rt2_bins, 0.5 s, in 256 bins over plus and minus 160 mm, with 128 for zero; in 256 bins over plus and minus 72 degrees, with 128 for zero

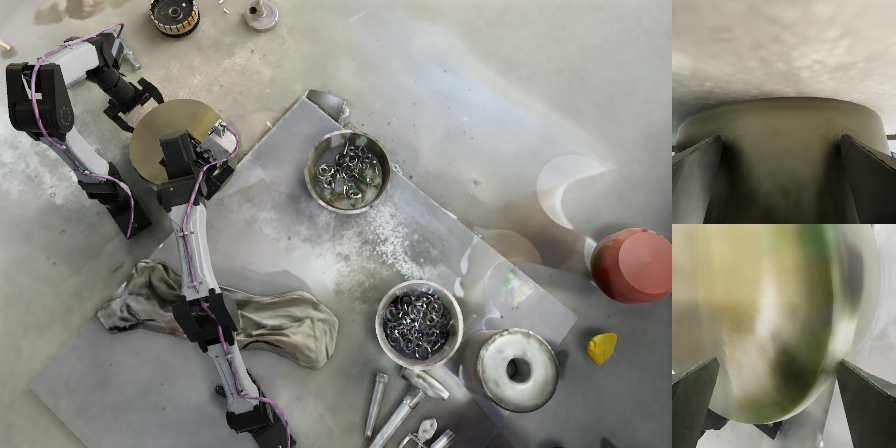R 209 229 127, 30 53 -80, 29 -84 -45, 87. L 189 442 29, 13 -40 -91, 98 20 5, 87. Camera 246 -290 1242, 14 18 -97, 81 -59 1

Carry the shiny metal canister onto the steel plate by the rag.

0 129 107 121 135 129 128 0 136 100 132 124 126 126 0
